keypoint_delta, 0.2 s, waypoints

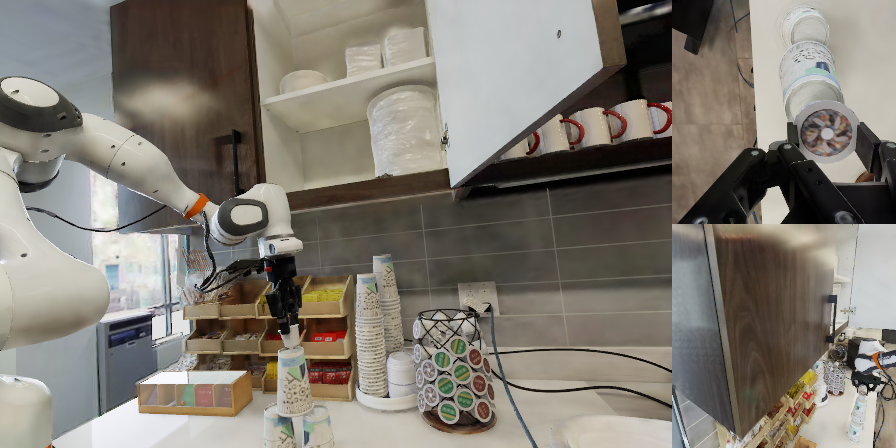R -125 169 794, 8 100 -4, 31 2 95, 47. Camera 471, 1 -8 100, 100 9 0

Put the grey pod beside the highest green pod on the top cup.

R500499500492499478507501521
